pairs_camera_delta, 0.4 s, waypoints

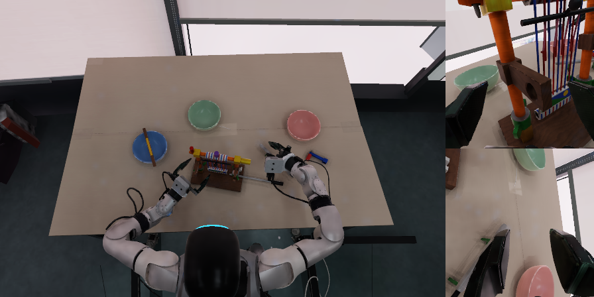R 164 4 1028, -54 -43 72, 10 -89 -45, 38. L -83 69 1013, 64 -72 26, 76 65 -9, 80. Camera 1077, 0 -39 -92

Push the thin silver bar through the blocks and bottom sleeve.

R: position x=+41 y=+78 z=+5 rotation rx=+0.5 ry=-1.3 rz=+0.4 grip=+1 | L: position x=+15 y=+25 z=+14 rotation rx=+0.7 ry=-3.9 rz=-10.0 grip=+1
